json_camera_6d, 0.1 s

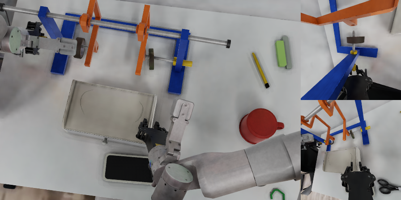R 2 67 1004, -16 -44 88, 92 26 30, 26. L -322 -179 1122, 9 -15 98, -14 98 16, 17. Camera 1100, 0 -26 -97
{"right": {"position": [0.002, 0.067, 1.004], "rotation": [0.366, -0.856, -0.364, 0.917, 0.264, 0.300], "gripper": 0.026}, "left": {"position": [-0.322, -0.179, 1.122], "rotation": [0.987, 0.151, -0.062, -0.139, 0.977, 0.162], "gripper": 0.017}}

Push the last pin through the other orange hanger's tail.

{"right": {"position": [0.002, 0.067, 1.004], "rotation": [0.366, -0.856, -0.365, 0.917, 0.263, 0.301], "gripper": 0.024}, "left": {"position": [-0.314, -0.175, 1.122], "rotation": [0.986, 0.147, -0.077, -0.134, 0.979, 0.155], "gripper": 0.000}}
